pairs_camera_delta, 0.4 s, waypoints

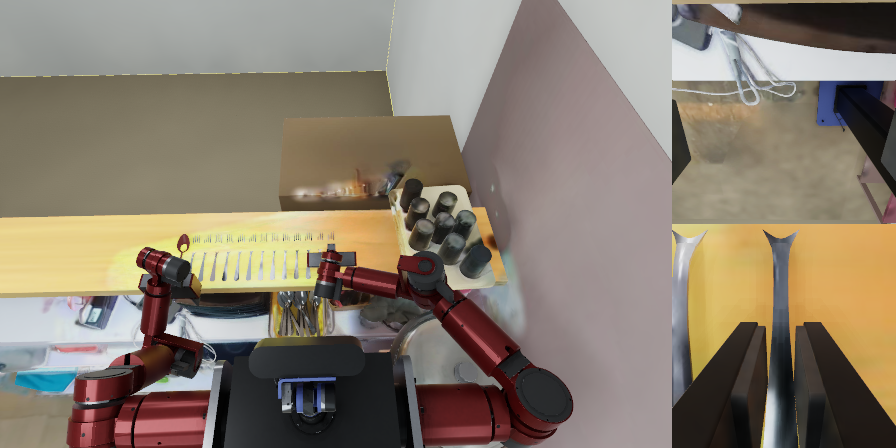R -15 127 1272, -1 14 99, 100 -2 2, 11. L -484 241 1183, -1 56 83, 100 -1 2, 78. Camera 1380, 0 -55 -83

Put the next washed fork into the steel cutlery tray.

R: position x=+0 y=-7 z=-10 grip=-6 | L: grip=-1
